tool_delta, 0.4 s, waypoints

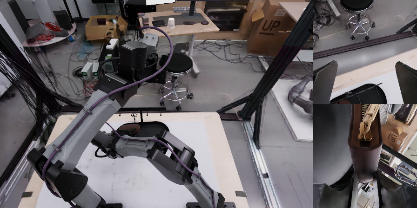R -120 719 427, 12 56 82, -6 -82 57, 20. L -16 400 513, 32 28 91, 94 0 -33, 87. Camera 809, -1 76 65, 100 1 0

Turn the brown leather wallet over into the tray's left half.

R505478528503500498480 L500500500500500500501
